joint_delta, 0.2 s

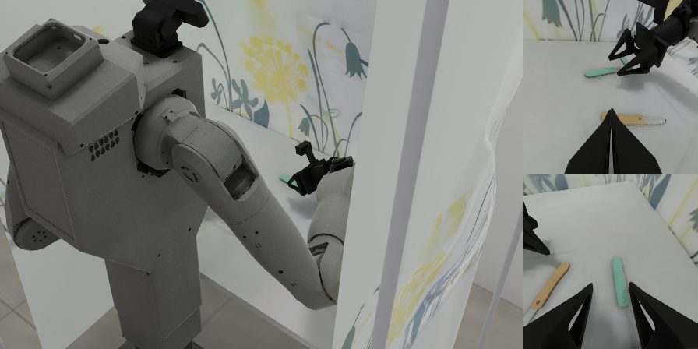R joints -14 -32 32 89 -2 -17 62, 523 -78 49, 7 78 -62, 99 -13 -5, 56. L joints -25 9 -18 -115 12 32 9, 413 6 60, 68 -54 -49, -46 -84 29, 1. Camera -844 -997 1554, 59 45 -67, 61 -79 0

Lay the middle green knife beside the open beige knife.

R475509513470505523521502 L500500500500500500500499
